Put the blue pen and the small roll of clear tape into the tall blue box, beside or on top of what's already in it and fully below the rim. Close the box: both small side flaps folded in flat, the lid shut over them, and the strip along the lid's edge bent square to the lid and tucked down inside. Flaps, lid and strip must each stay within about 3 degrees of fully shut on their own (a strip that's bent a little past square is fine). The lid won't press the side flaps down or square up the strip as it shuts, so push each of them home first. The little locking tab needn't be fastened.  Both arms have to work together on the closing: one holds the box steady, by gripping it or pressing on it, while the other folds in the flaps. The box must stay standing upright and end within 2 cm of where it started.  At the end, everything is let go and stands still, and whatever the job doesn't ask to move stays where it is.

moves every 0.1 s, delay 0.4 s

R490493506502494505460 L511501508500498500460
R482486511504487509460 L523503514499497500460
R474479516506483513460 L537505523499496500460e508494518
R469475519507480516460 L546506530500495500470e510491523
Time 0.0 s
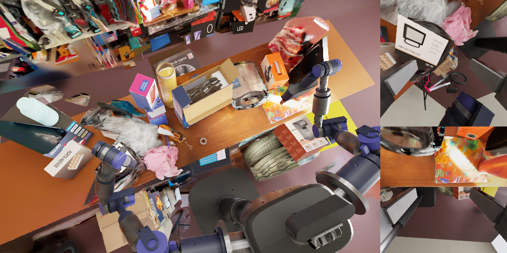C573 R639806381499600499592501539089e670791333 L422777288501600499595498467090e408768241

R467474520508479516461e499492514 L548512531501493501485
R467475520508479516478e500491514 L549518532502491502495
R468476520508478516500 L546527530504489503500
R466476520508479516500 L542534528506487504500e522512505
R465477521507479516500 L538542524508487506500e520517494
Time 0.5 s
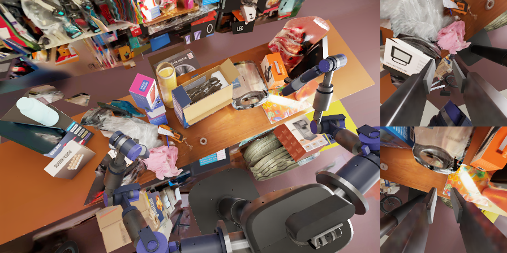C573 R625796389475597506575515565012e666789337 L438779300502600500598498478027e414767249

R465478521507479516500 L534547522511487507500
R464479521507479516500 L530552517514487508500
R463480522507479516500 L527556513515487509500
R462481523508479517500 L524558503515489510500
R461483524508479517500 L522560494515492510500
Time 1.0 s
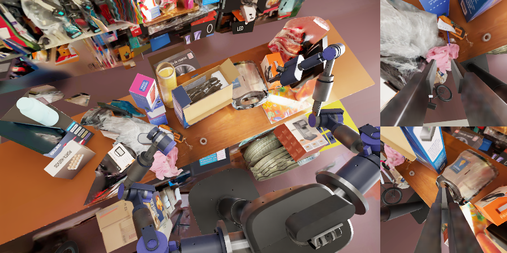C573 R605782400444583502535522591000e662783345 L460796317492599513600507504024e428774253

R461484523507479516500 L514559493512495507500e513524460
R462484523507479515500 L506556494508497506500e510518464
R471488518505485511500 L500542498503499503500
R480491513503490508500 L495528504
R491496507502494504500 L496513503
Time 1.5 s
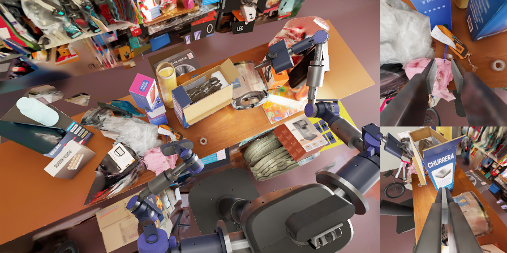C573 R583771413422561484489511599000e655773355 L473825322471588538594518529024e436787239

L500504498
R503503500 L501502498
R503503500 L501502498
R502503500 L501502497
R501502499 L500501498
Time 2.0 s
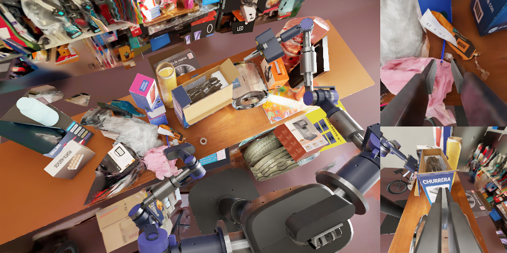C573 R570766420418549471467500594000e649760364 L472841323467585542593520532024e437791230

L500501499
hold
L496510502506497500500
L493520504512495500500
L490527504514494501500
L488528506514494500500
L490524507509497500500
L490519508505498501500
L492515510
L493512511
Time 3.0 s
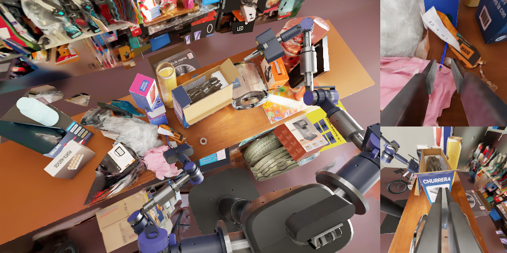C573 R571766420418549471467500594000e649760364 L469849326464576554590513543024e436793223

L496506506
hold
hold
hold
L500501501
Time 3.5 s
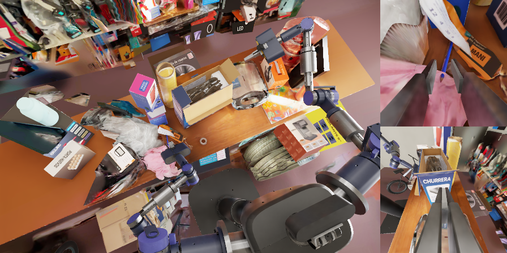C573 R571766420418549471467500594000e649760364 L464858330461572558588511546024e436793220

L500501502
L500501502
L500501502
L500501502
L501501503
L501501503
L500501502
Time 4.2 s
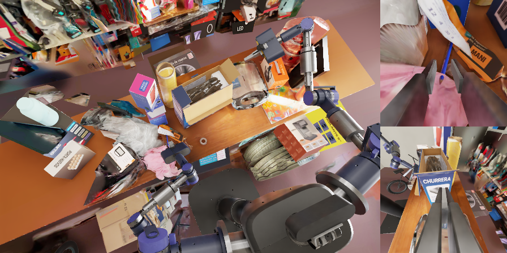C573 R571766420418549471467500594000e649760364 L464859331461572558588511546024e436793221

L500502502
L500502502
L500501502
L499501502
L499501502
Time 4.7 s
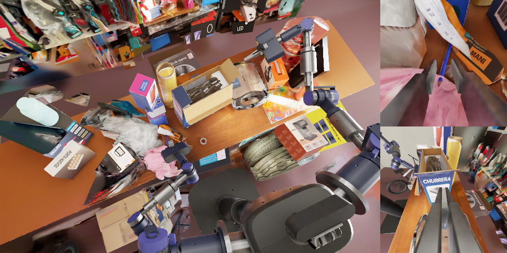C573 R571766420418549471467500594000e649760364 L464859332461572558588511546024e437793222

L499502502
L499502502
L499501501
L499501501
L499502502
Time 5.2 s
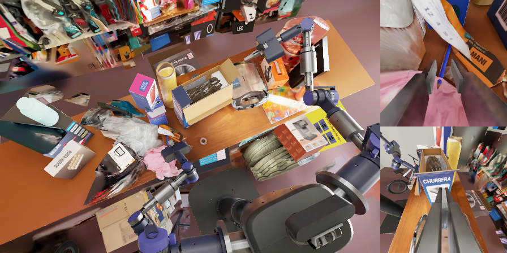C573 R571766420418549471467500594000e649760364 L464860333461572558588511546024e437793223

L499502502
L499501502
L499501502
L499502502
L499502502
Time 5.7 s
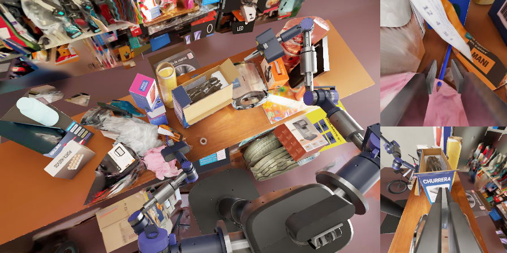C573 R571766420418549471467500594000e649760364 L463861334461572558588511546024e437793223

L500501502
L500501501
L499502502
L499502502
L499501502
